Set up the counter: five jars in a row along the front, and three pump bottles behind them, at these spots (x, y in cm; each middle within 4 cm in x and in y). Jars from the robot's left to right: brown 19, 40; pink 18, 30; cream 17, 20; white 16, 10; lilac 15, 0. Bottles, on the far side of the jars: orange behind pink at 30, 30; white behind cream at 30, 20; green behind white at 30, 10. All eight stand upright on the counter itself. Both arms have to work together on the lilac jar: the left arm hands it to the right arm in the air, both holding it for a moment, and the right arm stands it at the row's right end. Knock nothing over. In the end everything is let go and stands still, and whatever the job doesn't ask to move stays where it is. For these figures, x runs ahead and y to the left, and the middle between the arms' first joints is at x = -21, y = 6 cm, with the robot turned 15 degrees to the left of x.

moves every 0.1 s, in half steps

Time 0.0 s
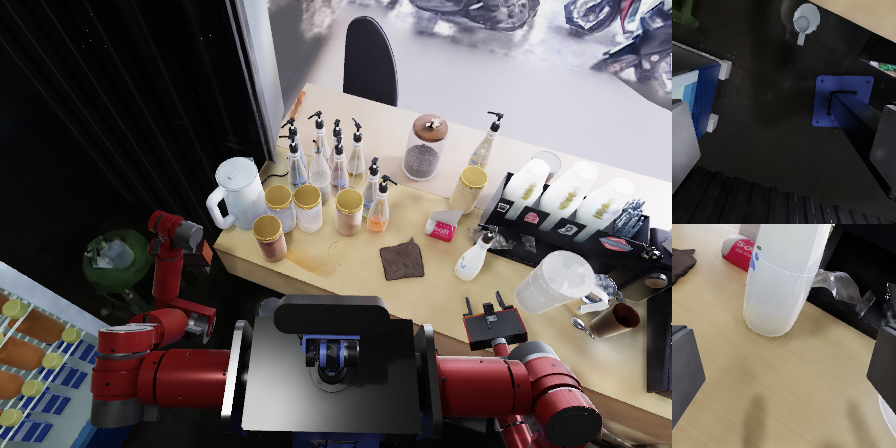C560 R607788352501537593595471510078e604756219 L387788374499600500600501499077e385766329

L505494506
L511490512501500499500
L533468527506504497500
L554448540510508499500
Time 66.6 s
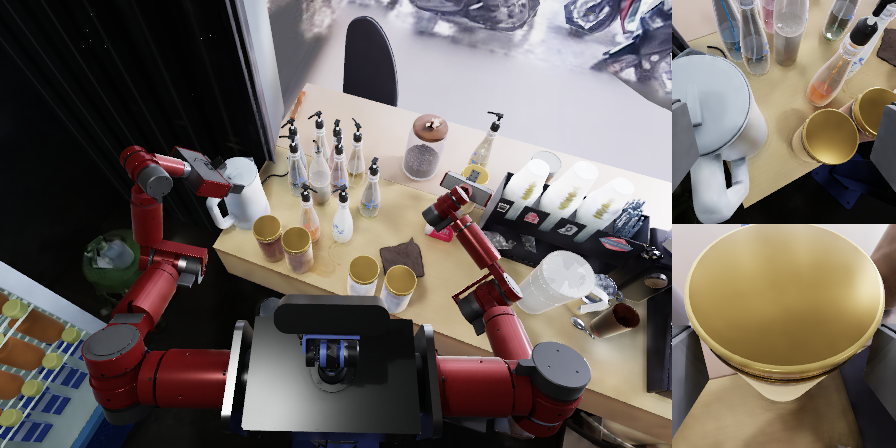C560 R609772445540567562584500446074e605746341 L426725413550577539565496424078e385729355

R490484501500494500490
R486480502500490500490e494504500
R490486504500486500490e499510496
R489494502500482500490
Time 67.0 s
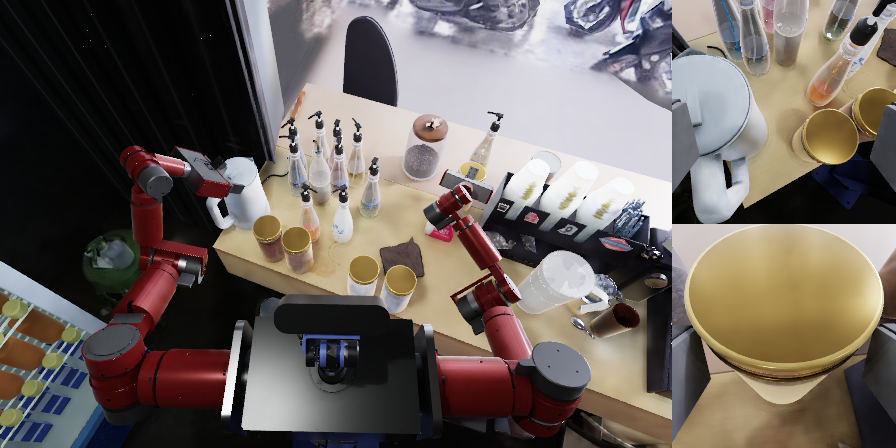C560 R606769445534567566589500454073e605747341 L426725413550577539565496424078e385729355

R499496501500492500490
hold
hold
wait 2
R492498500501496501490e501502499
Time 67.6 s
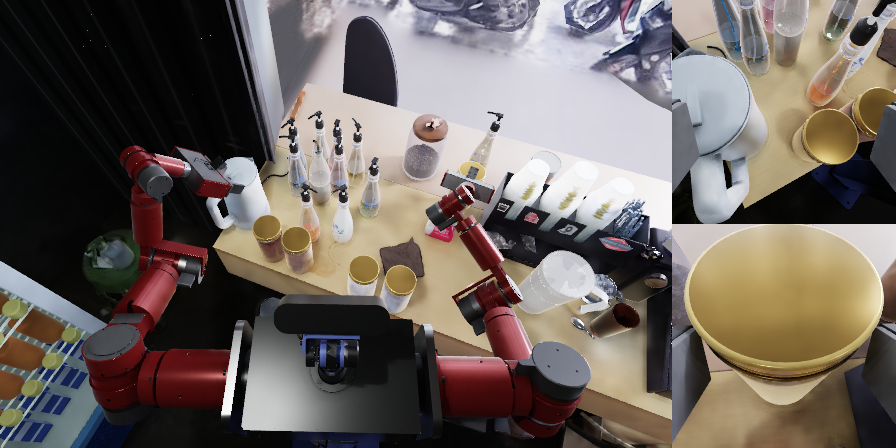C560 R606768446533567567590500456073e606747341 L426725413550577539565496424078e385729355

R470490500501488501490e507502496
R443484498501476501490e513502496
R417476493504464502490e519504494
R395476481504454502490e523506492
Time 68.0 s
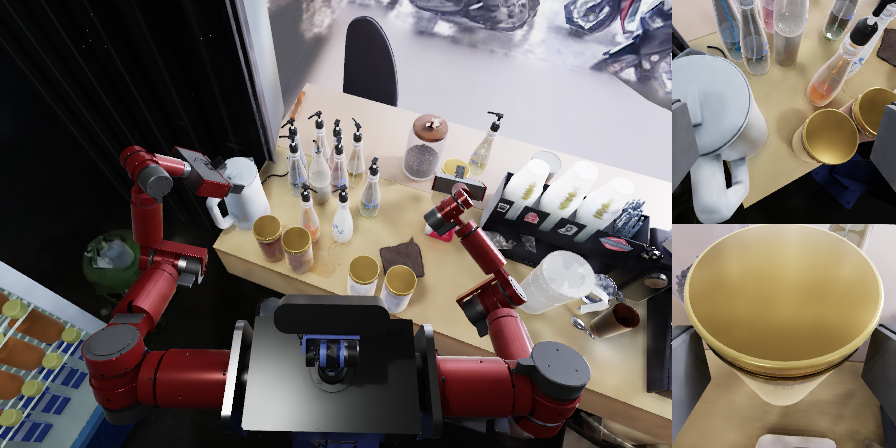C560 R590764444515566573597502478072e609748340 L426725413550577539565496424078e385729355

R377478464503448503490e524506491
R365480446503442500490e526506490
R357486423503436497490e527506488
R359496402500436497490e529504487
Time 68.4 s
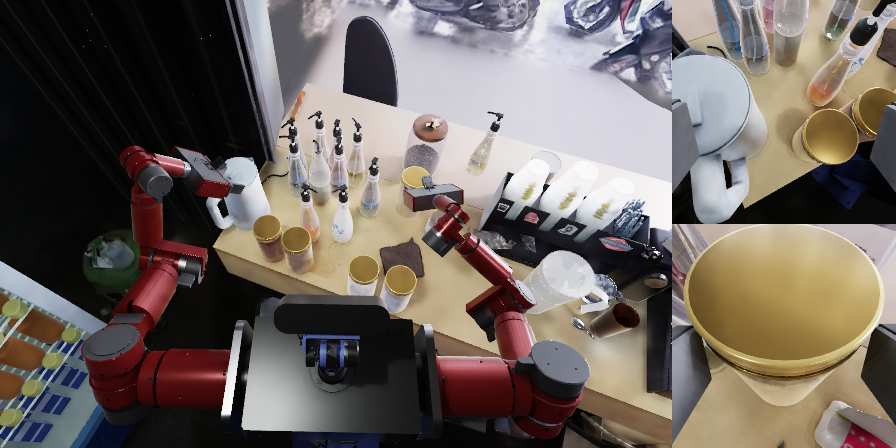C560 R558761430480565573597502525072e614749337 L426725413550577539565496424078e385729355

R370504384499436496490e527504488
R384508373499438496490e526504487
R405512375499446496490e523504489
R429514389499456496490e519504491
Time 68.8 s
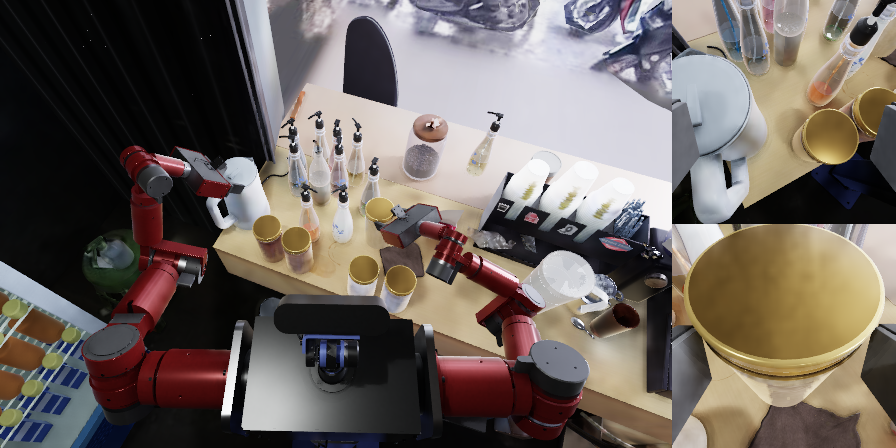C560 R534762402452567557576500565072e619750335 L426725413550577539565496424078e385729355

R451512412499466499490e514502492
R474508448499480499490e509502495
R493504484e501500499
hold
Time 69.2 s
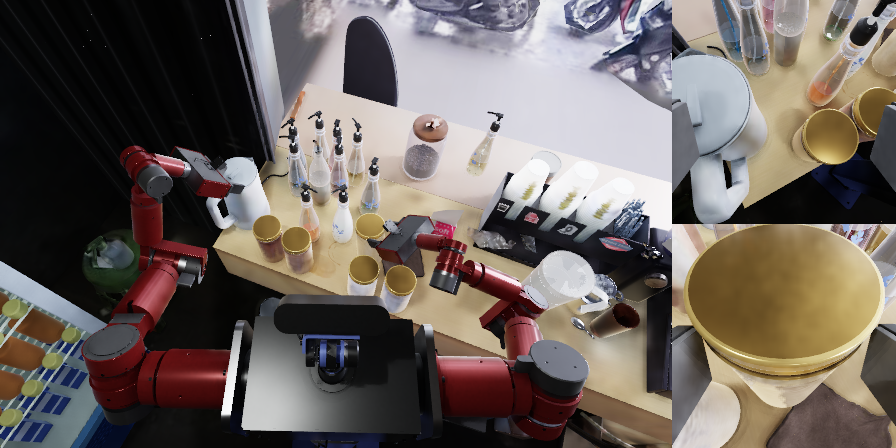C560 R529764393446568550568500574072e620750335 L426725413550577539565496424078e385729355

hold
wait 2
R477504496499498501490e487502504
R424512486499492501490e453502514
R371520470500484503490e416502521
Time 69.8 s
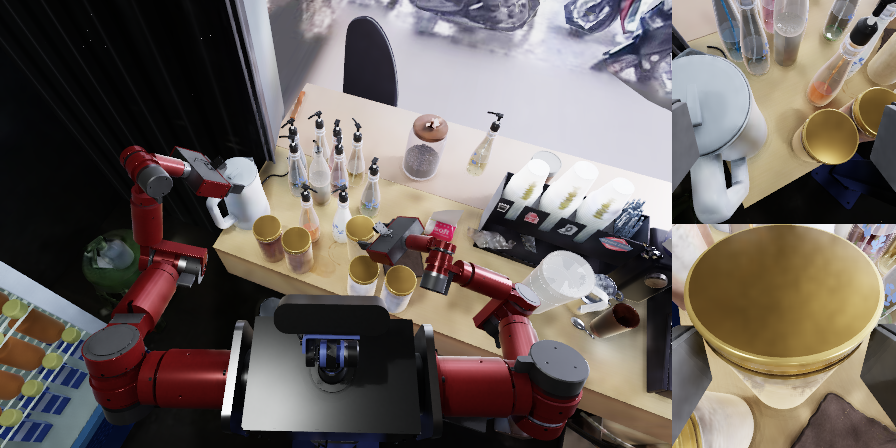C560 R518766391443568547564501577071e614750336 L426725413550577539565496424078e385729355

R346520455501480501490e397498519
R359514451501482499490e402494515
R404504461503488500490e433494508
R462500483e474498502
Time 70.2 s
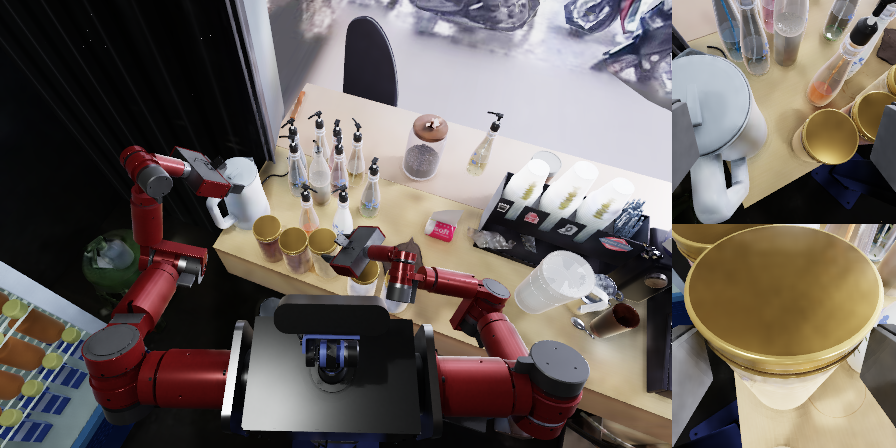C560 R494768383438567542556500583071e597750339 L426725413550577539565496424078e385729355

R494502497
hold
hold
hold
R509506495
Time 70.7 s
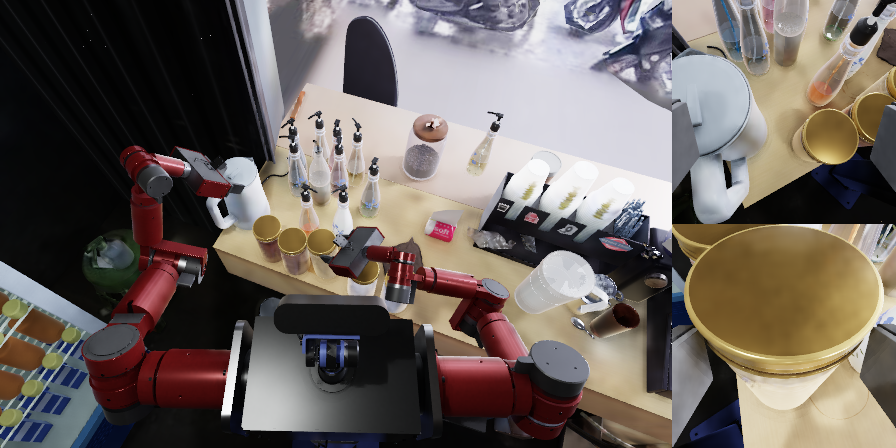C560 R494768383438567542556500583071e597750339 L426725413550577539565496424078e385729355

R516512488
R520516487
R513510493
R507508496
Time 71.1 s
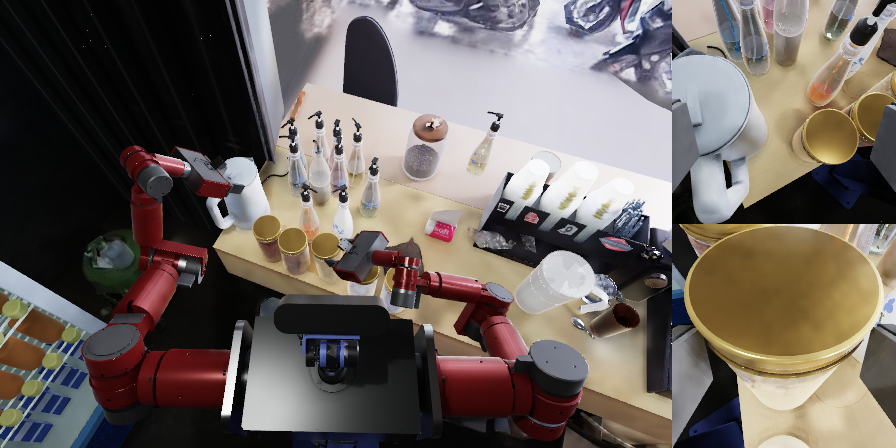C560 R497771381438567542556499583071e600752337 L426725413550577539565496424078e385729355

R506508495
R510508493
R514508492
R514508492499500499514
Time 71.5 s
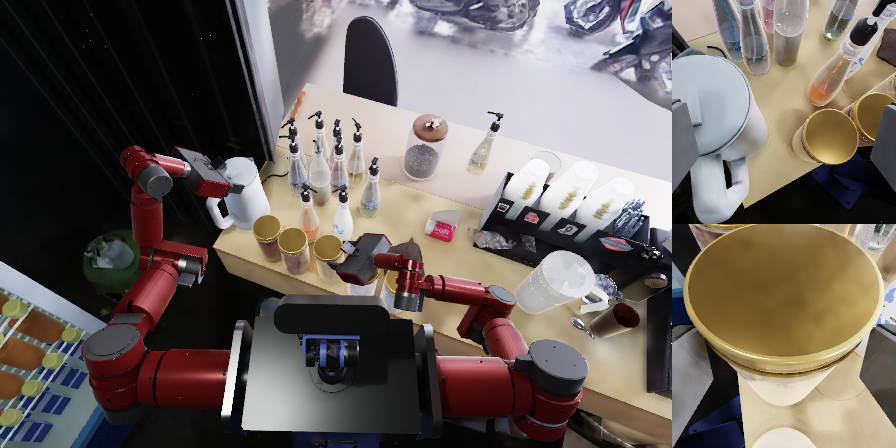C560 R499772379438567542556499583073e602754336 L426725413550577539565496424078e385729355

R512508492499500499508
R512506492
R513506493
R513504493
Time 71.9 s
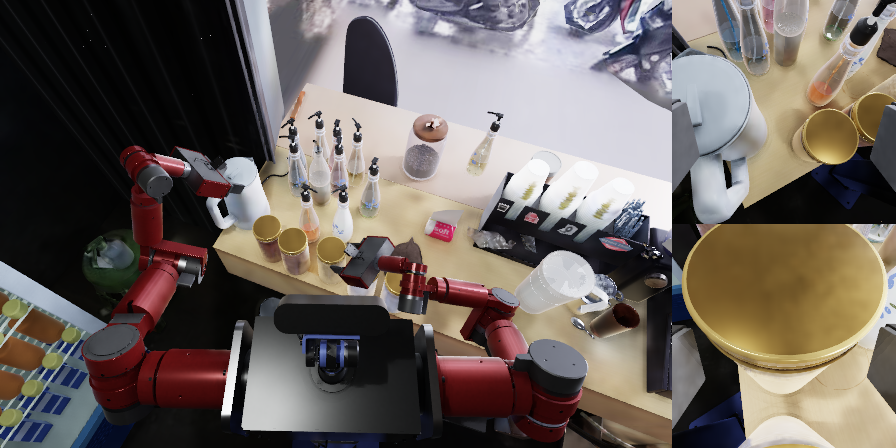C560 R502773378438567541555499583078e605755335 L426725413550577539565496424078e385729355

R512500492
R504490496500500503500
R500482500503502506500
R504456510508502512500
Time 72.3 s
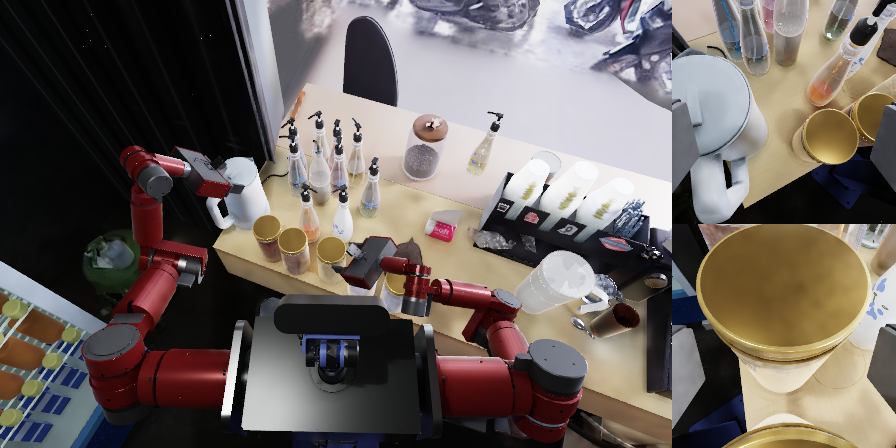C560 R502769377436564543556500583078e606755334 L426725413550577539565496424078e385729355

R508434517512502519500
R512430522513502520500
R513434523512502519500
R508464514507502510500
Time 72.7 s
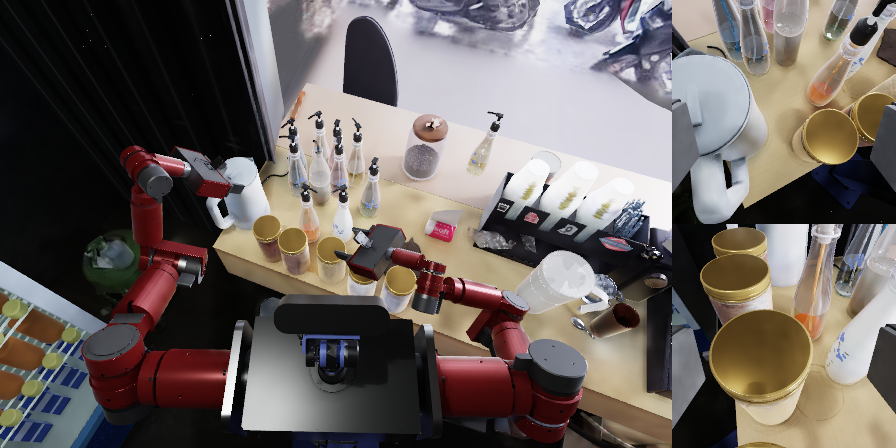C560 R504755382429550549557500582078e610755333 L426725413550577539565496424078e385729355

R503494503
hold
hold
R504500516501504501500e500500500
R512500560503512506500e503500500
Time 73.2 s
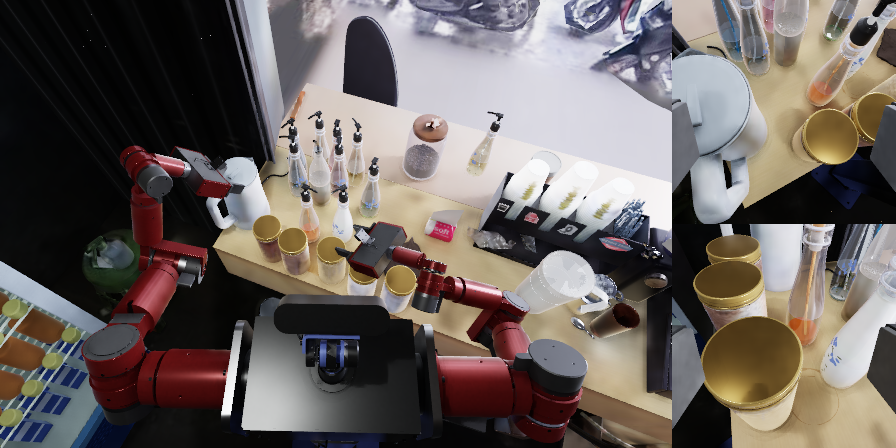C560 R505755386429548552559500581078e611756333 L426725413550577539565496424078e385729355

R529504610504520510500e506500500
R553506645508526512500e510498499
R574510658510530510500e511498500
R589514655510530507500e508498500
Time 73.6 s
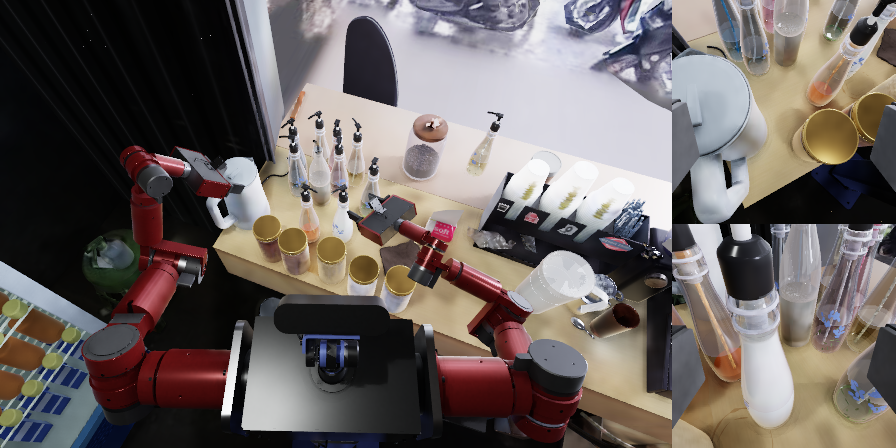C560 R518756417438538568574501567078e613755333 L426725413550577539565496424078e385729355

R593516635510526507500e508498500
R580514600508520506500e508498500
R553510557504512502500e506500500
R522504521e501500499
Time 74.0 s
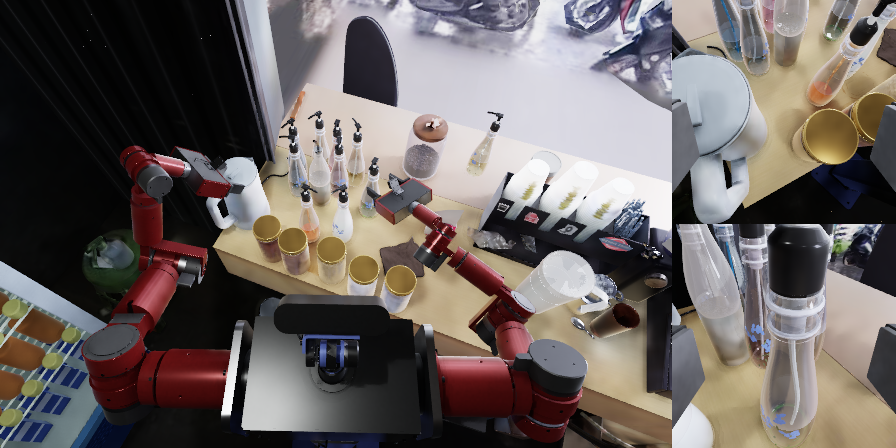C560 R531758435445533577581500558078e614755332 L426725413550577539565496424078e385729355

R504502504
hold
hold
hold
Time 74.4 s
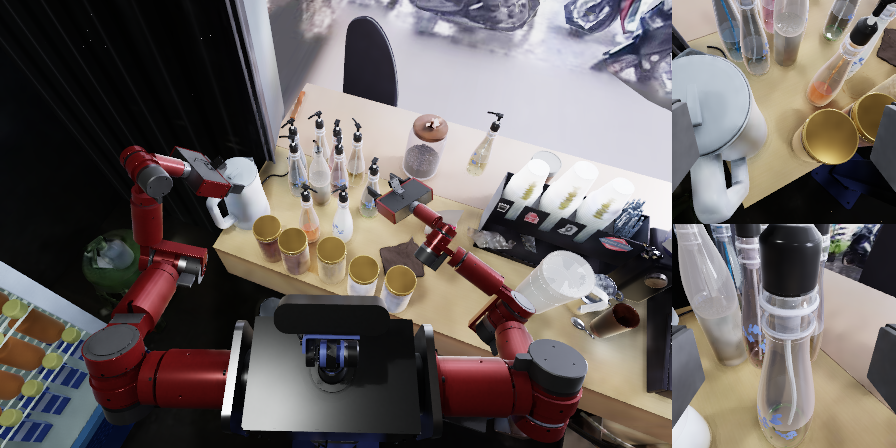C560 R532758435445533577582500558078e614755333 L426725413550577539565496424078e385729355

R495504510500500500475
R491506519500500500475
R488506522500500500492
R492504515
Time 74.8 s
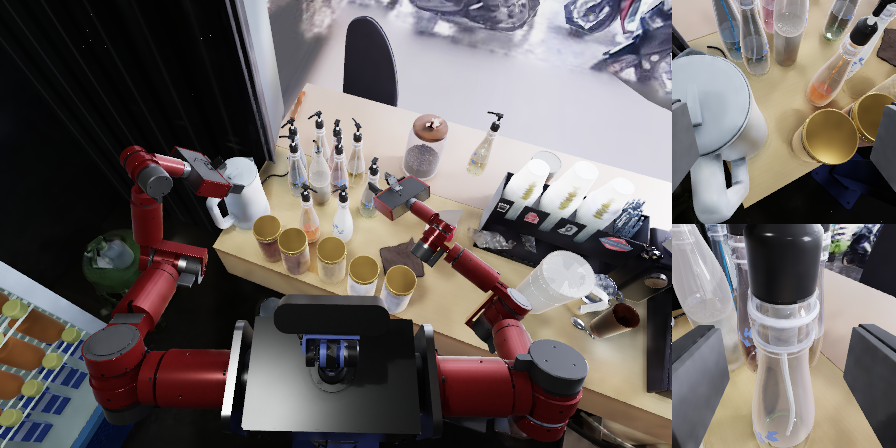C560 R530759439446533577582500558055e611754334 L426725413550577539565496424078e385729355

R490506515
R485508519
R482508519e487484515
R490504512e494486511
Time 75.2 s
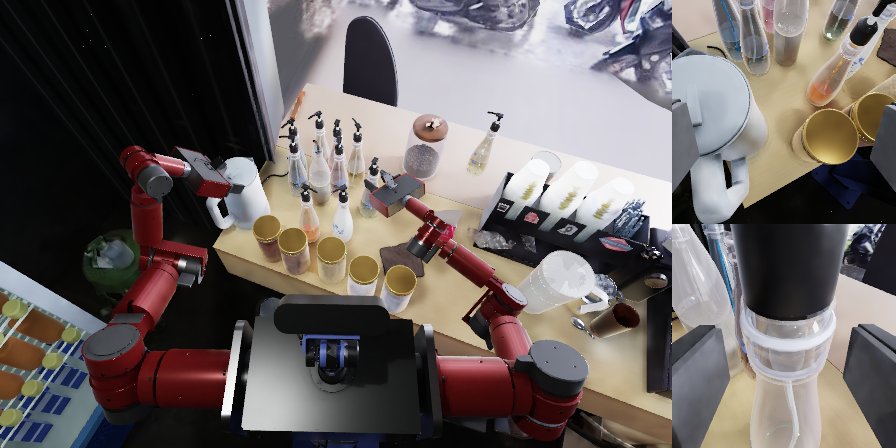C560 R528761443445533577582501558054e608752337 L426725413550577539565496424078e385729355

R492504512
R487508518
R491504511501500499465
R497500503501500499465
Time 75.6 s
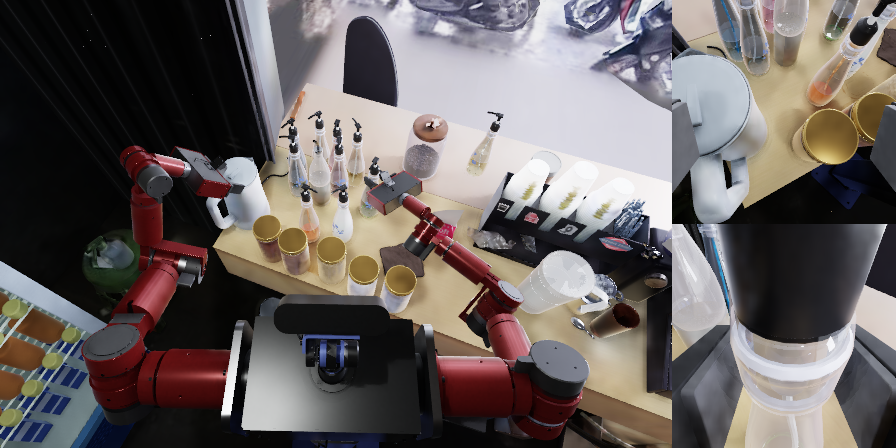C560 R526762445446532577582499558040e606750338 L426725413550577539565496424078e385729355

R500500500500500500480
R500500500499500501481
R500500500499500501481
hold
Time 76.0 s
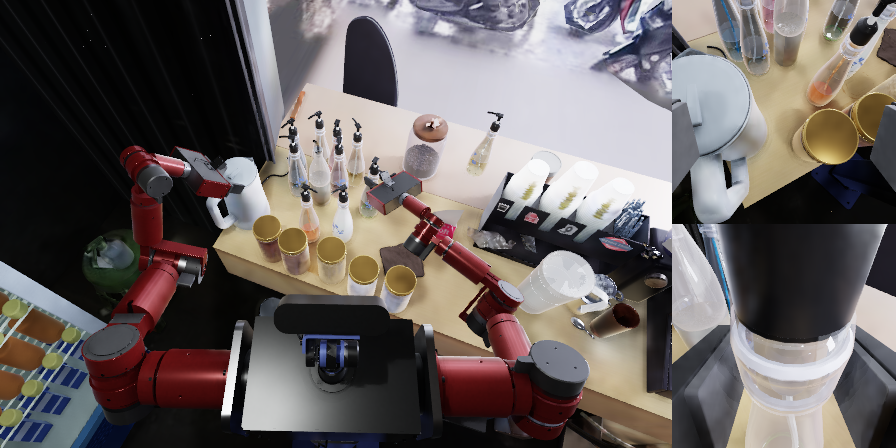C560 R526762445446533577582500558039e606750338 L426725413550577539565496424078e385729355

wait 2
R502496496
R502494493
R506484486
R509476478
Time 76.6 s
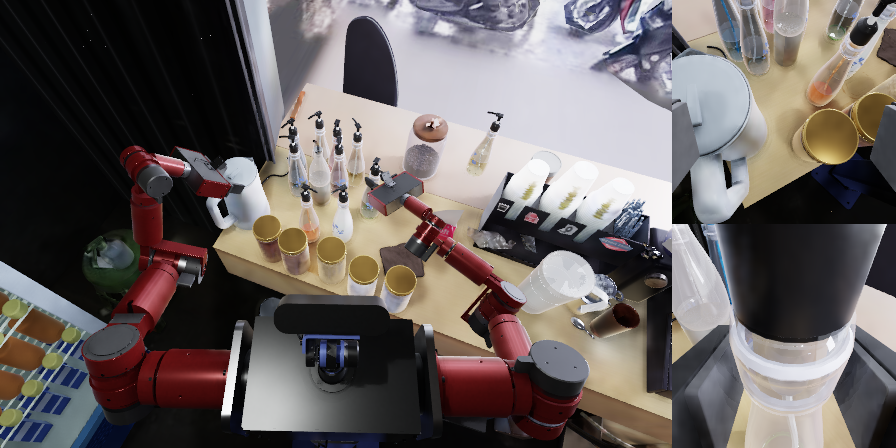C560 R527760443446533577582500558038e609751337 L426725413550577539565496424078e385729355

R511460457500494500490
R515448437500490500490
R514468465
R504492496
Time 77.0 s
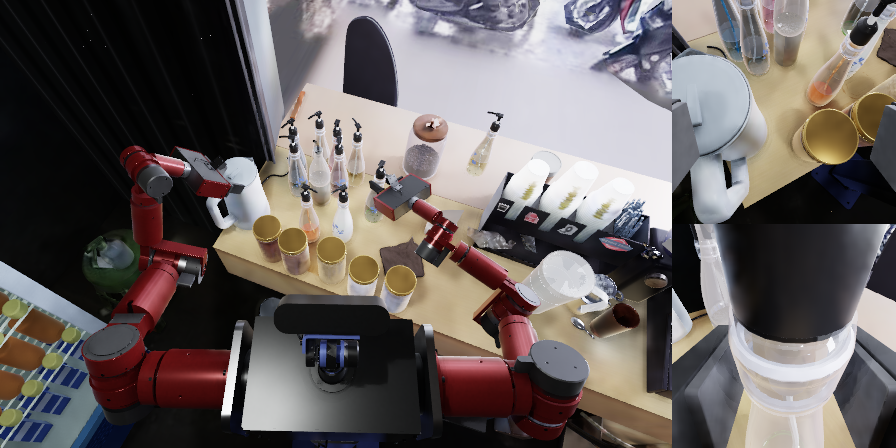C560 R529753434442533575579500561038e616750336 L426725413550577539565496424078e385729355

hold
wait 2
R495502486501496499490e509504495
R485512449503486500490e528510483
R475526406503476500490e549514471
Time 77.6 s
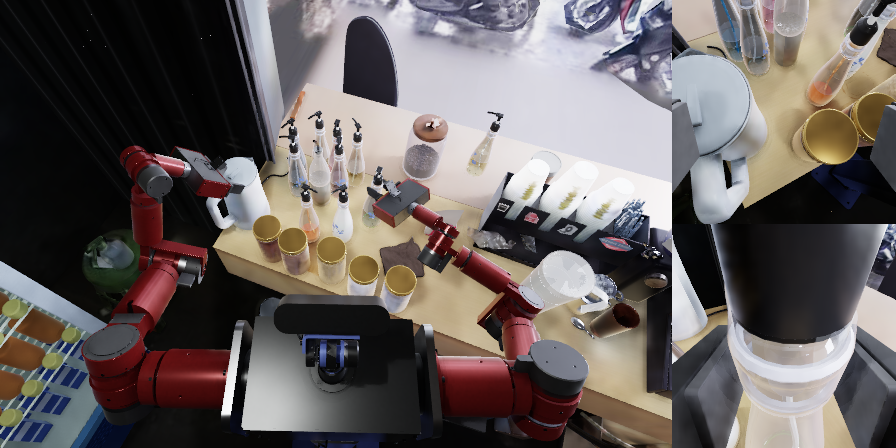C560 R526754426436531570574499567039e620751334 L426725413550577539565496424078e385729355

R473538380500472497490e556514464
R479538383496476498490e551510464
R489526420497484500490e533506474
R497510470500494500490e515502489
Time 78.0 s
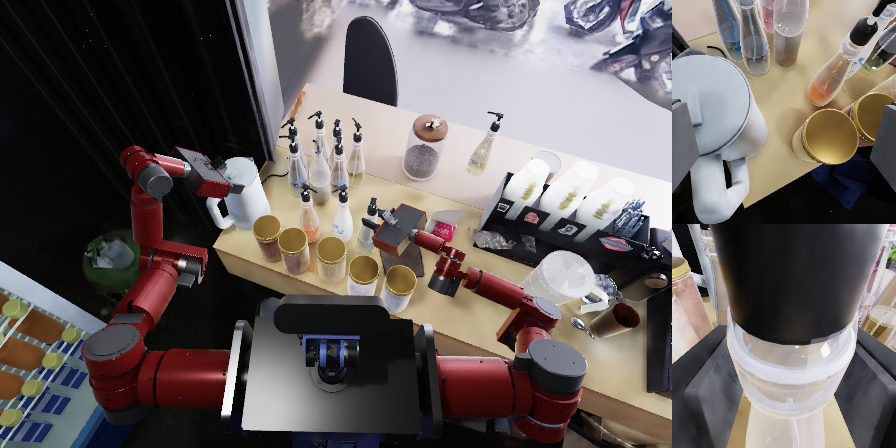C560 R521760406427533560563500578039e628753327 L426725413550577539565496424078e385729355

R502502496
hold
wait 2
R500506500
R500512500
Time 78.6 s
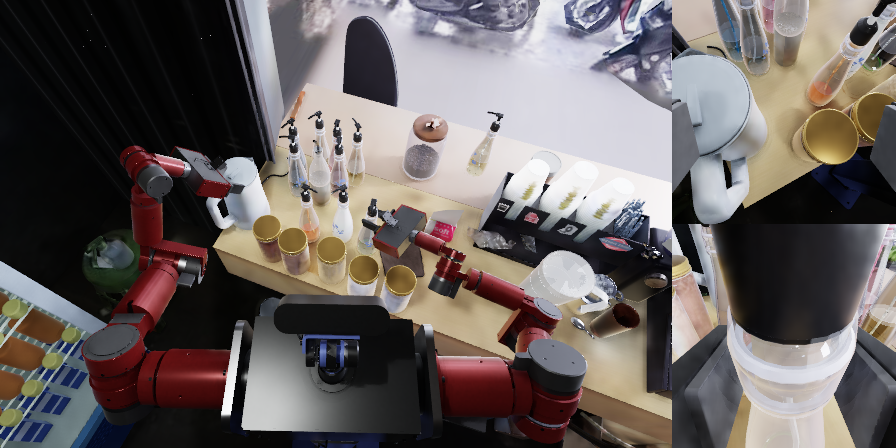C560 R522760406427532560563499578039e629753327 L426725413550577539565496424078e385729355

R500512500
R500508500
R500504500e504492504
Re504492504
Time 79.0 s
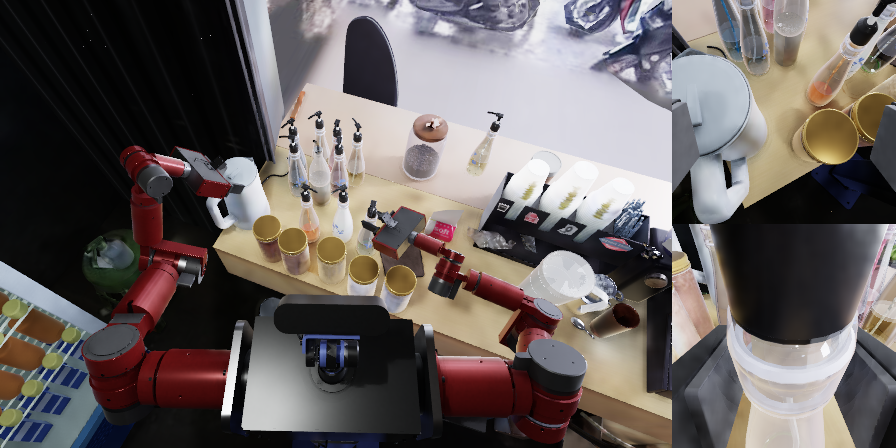C560 R521762406427532560563500578039e629753327 L426725413550577539565496424078e385729355

R501500501500500500516
R500500500500500500516
R500500500500500500506
hold
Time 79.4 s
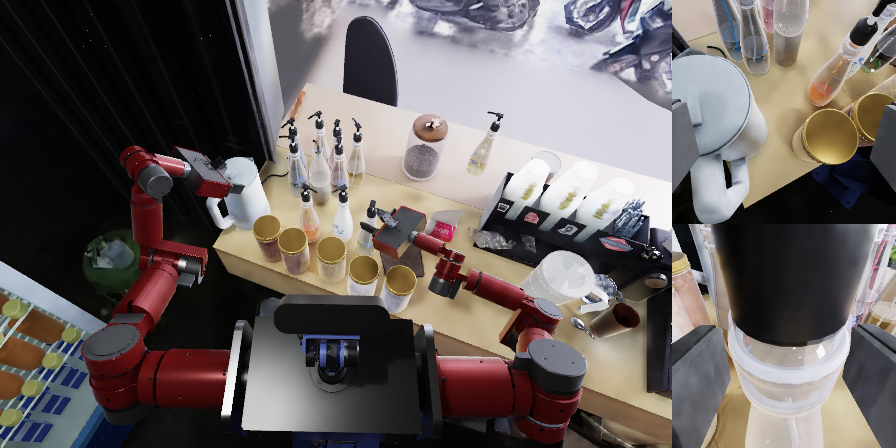C560 R522762406426532560563500578054e630753327 L426725413550577539565496424078e385729355

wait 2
R509500492
R517500486
R520496489500500500524
R520490492500500500524
